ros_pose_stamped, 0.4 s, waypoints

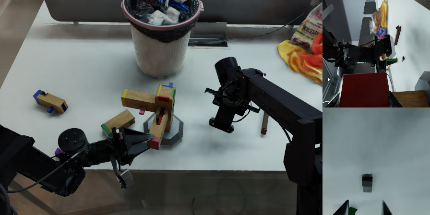R 506 -204 47, 39 -19 -90, 45 89 0, 32. L 306 53 134, 31 -95 0, 1 0 -100, 44. Camera -2 12 716, 58 2 -81, 6 -100 2
right_pose: {position: {x: 0.5055, y: -0.2040, z: 0.0475}, orientation: {x: 0.224, y: 0.949, z: -0.050, w: 0.217}}
right_gripper: {position: 0.0317}
left_pose: {position: {x: 0.3060, y: 0.0528, z: 0.1340}, orientation: {x: -0.108, y: 0.700, z: -0.697, w: 0.113}}
left_gripper: {position: 0.0438}

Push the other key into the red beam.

right_pose: {position: {x: 0.5150, y: -0.2097, z: 0.0144}, orientation: {x: 0.224, y: 0.948, z: -0.050, w: 0.218}}
right_gripper: {position: 0.0328}
left_pose: {position: {x: 0.3059, y: 0.0530, z: 0.1339}, orientation: {x: -0.108, y: 0.699, z: -0.698, w: 0.113}}
left_gripper: {position: 0.0297}
